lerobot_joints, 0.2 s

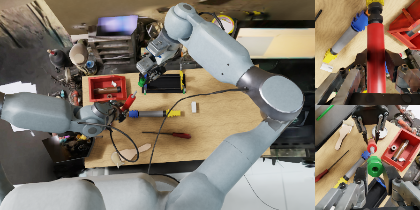R joints 28 42 -74 86 36 9 -80, 398 -124 427, -37 44 -82, 77 64 -1, 22. L joints -24 -65 94 -119 64 -19 48, 331 -43 282, 26 -29 -92, 77 64 1, 26. Camera 145 -157 1460, 16 -1 -99, -7 -100 0
{"right_j1.pos": 28.1, "right_j2.pos": 42.3, "right_j3.pos": -73.6, "right_j4.pos": 86.2, "right_j5.pos": 36.0, "right_j6.pos": 9.1, "right_j7.pos": -80.1, "right_grip.pos": 22, "left_j1.pos": -23.7, "left_j2.pos": -65.5, "left_j3.pos": 94.3, "left_j4.pos": -118.6, "left_j5.pos": 64.1, "left_j6.pos": -18.8, "left_j7.pos": 47.7, "left_grip.pos": 26}

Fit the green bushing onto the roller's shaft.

{"right_j1.pos": 28.0, "right_j2.pos": 42.0, "right_j3.pos": -73.8, "right_j4.pos": 87.3, "right_j5.pos": 35.6, "right_j6.pos": 9.1, "right_j7.pos": -78.7, "right_grip.pos": 0, "left_j1.pos": -23.7, "left_j2.pos": -65.5, "left_j3.pos": 94.3, "left_j4.pos": -118.6, "left_j5.pos": 64.1, "left_j6.pos": -18.8, "left_j7.pos": 47.7, "left_grip.pos": 0}
